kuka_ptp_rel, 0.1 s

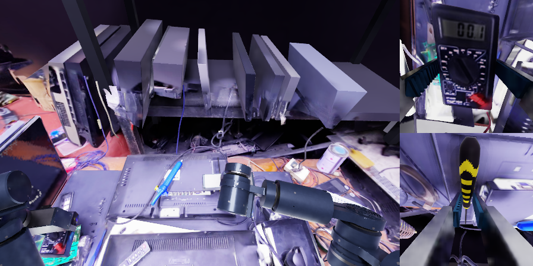R joints 146 -103 11 68 30 -86 74, 548 -79 61, 41 3 -91, -5 100 1, 16. L joints 59 112 -95 -118 34 132 13, 374 444 100, 21 3 -98, 14 -99 0, 73. Torso joints 567. Base. Camera 151 -1 719, 73 1 -68, 0 -100 -1

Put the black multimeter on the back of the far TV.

R: PTP_REL {A1 -0.50, A2 -0.29, A3 0.51, A4 -0.28, A5 -0.69, A6 0.00, A7 -0.33}
R: GRIP(5.4)
L: GRIP(62.9)
